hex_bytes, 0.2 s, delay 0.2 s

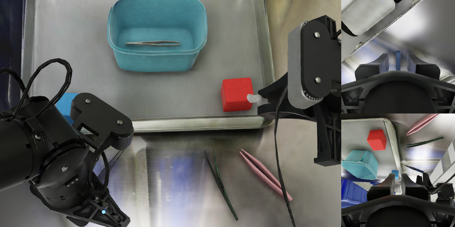R 133 571 260, -64 76 10, -6 8 -99, 11. L -103 681 168, 0 100 0, -83 0 56, 31. Camera 713, 2 92 39, 100 -3 0

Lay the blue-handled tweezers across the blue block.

800800800800800800F3F7FE8058598008008009FD
